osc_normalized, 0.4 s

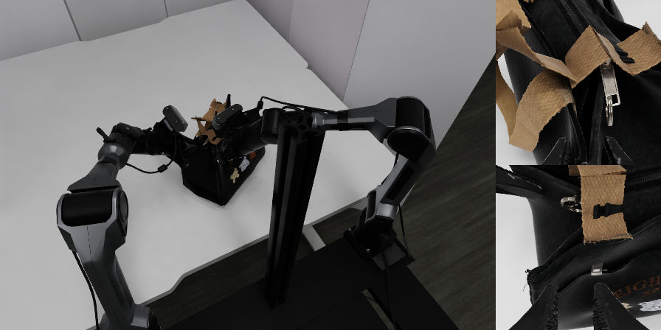R 305 -42 200, 53 32 -78, 37 -92 -12, 20. L 381 28 180, 19 -73 -66, -98 -13 -14, 17. Camera -274 186 937, 55 -28 -79, -45 -89 0

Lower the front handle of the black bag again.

[0.048, -0.017, 0.097, 0.194, 0.162, -0.343, 0.28, 0.000, 0.001, 0.003, 0.000, 0.000, 0.000, 1.00]
